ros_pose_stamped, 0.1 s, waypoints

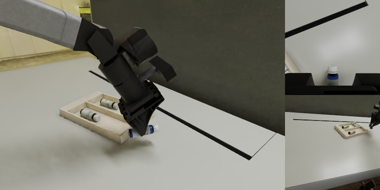R 559 -167 59, 47 -20 -86, -41 -91 -1, 21. Camera 308 -485 349, 57 70 -43, 77 -64 -1
pose: {position: {x: 0.5590, y: -0.1674, z: 0.0594}, orientation: {x: 0.942, y: -0.204, z: 0.262, w: 0.051}}
gripper: {position: 0.0205}

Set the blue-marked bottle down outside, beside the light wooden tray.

pose: {position: {x: 0.5546, y: -0.1685, z: 0.0680}, orientation: {x: 0.941, y: -0.214, z: 0.255, w: 0.054}}
gripper: {position: 0.0099}
